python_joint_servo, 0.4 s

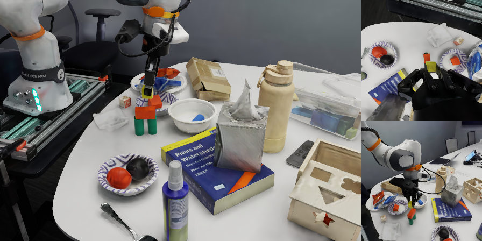R joints -12 -9 13 -155 -1 136 -12, 350 -4 151, -19 -6 -98, -24 97 -1, 30. Camera 689 -820 577, -24 82 -52, 96 28 0
arm.servo_j([-0.203, -0.154, 0.229, -2.708, -0.023, 2.381, -0.215])
arm.gripper.move(0.030)

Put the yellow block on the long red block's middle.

arm.servo_j([-0.206, -0.161, 0.215, -2.746, -0.017, 2.423, -0.280])
arm.gripper.move(0.000)
